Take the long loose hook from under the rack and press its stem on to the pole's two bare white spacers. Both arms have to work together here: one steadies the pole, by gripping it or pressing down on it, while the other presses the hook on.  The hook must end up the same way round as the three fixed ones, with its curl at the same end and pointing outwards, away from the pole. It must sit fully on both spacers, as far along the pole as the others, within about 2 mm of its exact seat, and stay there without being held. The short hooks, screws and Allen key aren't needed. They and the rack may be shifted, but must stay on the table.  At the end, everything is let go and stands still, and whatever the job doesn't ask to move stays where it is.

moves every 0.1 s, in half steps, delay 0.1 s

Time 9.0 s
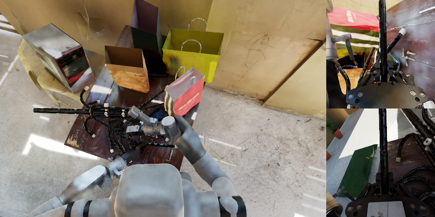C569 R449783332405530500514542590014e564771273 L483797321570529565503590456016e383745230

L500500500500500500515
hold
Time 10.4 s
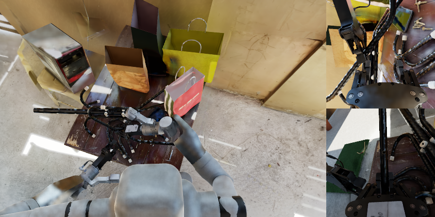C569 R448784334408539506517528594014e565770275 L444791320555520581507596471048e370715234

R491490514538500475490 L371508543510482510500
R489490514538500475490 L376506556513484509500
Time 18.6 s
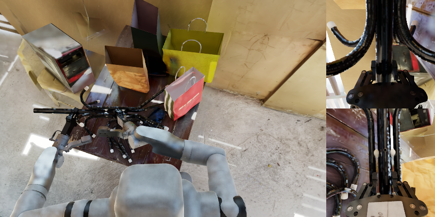C569 R444792358445556562501426568026e556758297 L395795364529507595502600492028e379742237

R519476475500500500508 L502502500500500500515
R532466462500500500512 L495500485500500500521
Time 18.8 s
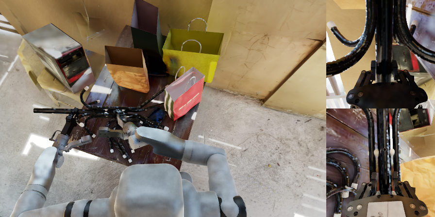C569 R446789355445556562501426568033e558757297 L394795364529508595502600491039e379741237

R540460455500500500508 L494496468500502500511
R533462460502498500509 L488496451500500500511
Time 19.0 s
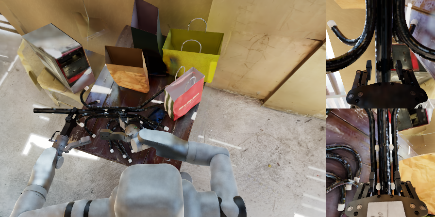C569 R449787352446557562501427568038e561757297 L394795362529508595502600492047e379740236

R527468467502498500505 L486496440500500500507
R516484483 L489500445498502500506
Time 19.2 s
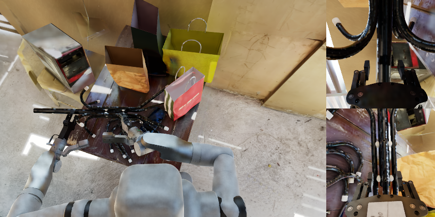C569 R453782347445556562501426567044e565756296 L392794356529507596502600492055e377736233

R505496495e502510490 L491500455
Re498510489 L497498475
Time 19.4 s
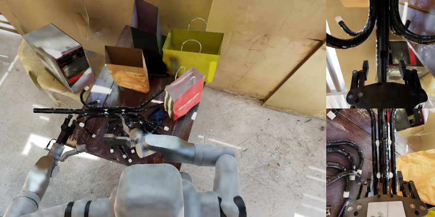C569 R453781347445556562500426567044e566757296 L390793351529507595502600492057e375732232

L502502490
hold
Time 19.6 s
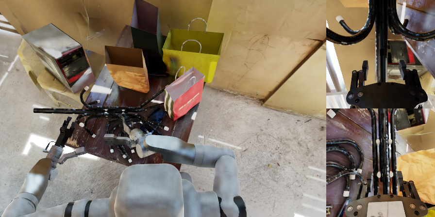C569 R453782347445556562500426567044e566757295 L390794350529508595502600491057e375731231

hold
hold
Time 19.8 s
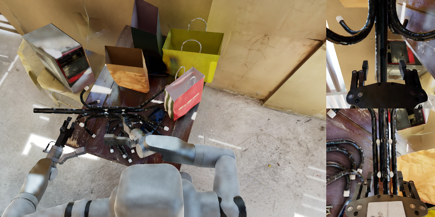C569 R453782347445556562500426567044e566757295 L390794350529508595502600491057e375731231

L502498500
hold
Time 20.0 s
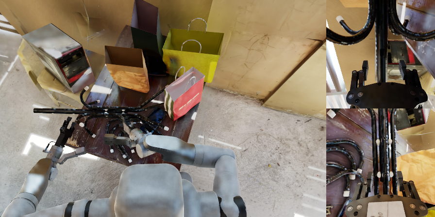C569 R453782347445556562501426567044e566757295 L390794350529508595502600491057e375731231

hold
hold
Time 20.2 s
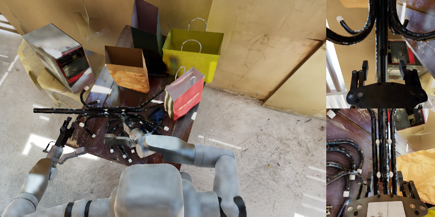C569 R453782347445556562501426567044e566757295 L390794350529508595502600491057e375731231

hold
hold
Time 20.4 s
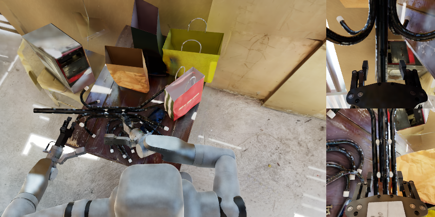C569 R453782347445556562501426567044e566757295 L390794350529508595502600491057e375731231

hold
hold
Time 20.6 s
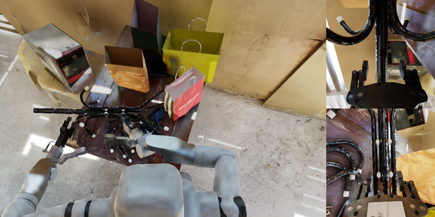C569 R453782347445556562501426567044e566757295 L390794350529508595502600491057e375731231

hold
hold
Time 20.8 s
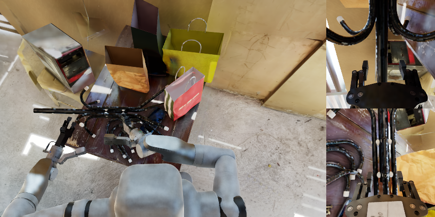C569 R453782347445556562501426567044e566757295 L390794350529508595502600491057e375731231

done
